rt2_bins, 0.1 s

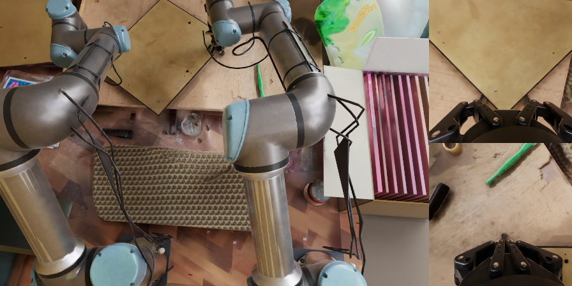R 758 74 18, 0 -1 -100, -83 55 0, 0. L 678 522 4, 0 0 -100, -98 -20 0, 88. Camera 80 3 976, 31 7 -95, 8 -100 -4

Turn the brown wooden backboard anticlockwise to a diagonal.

0 126 125 131 128 128 128 255 127 132 130 128 128 128 0
